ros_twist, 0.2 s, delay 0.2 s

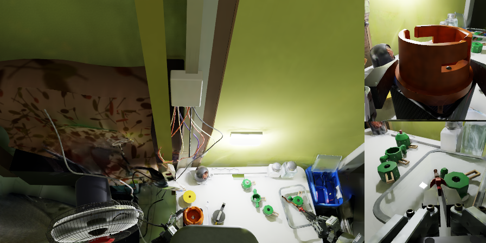R 309 -445 54, 70 59 -39, 65 -76 0, 6. L 269 9 110, 67 -74 -8, -74 -67 0, 82. Camera 15 54 1300, 49 1 -87, 2 -100 0

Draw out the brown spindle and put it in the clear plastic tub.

right_twist: {linear: {x: 0.003, y: -0.002, z: -0.009}, angular: {x: 0.00, y: 0.00, z: 0.00}}
right_gripper: {position: 0.000}
left_twist: {linear: {x: 0.000, y: 0.000, z: 0.000}, angular: {x: 0.00, y: 0.00, z: 0.00}}
left_gripper: {position: 0.041}
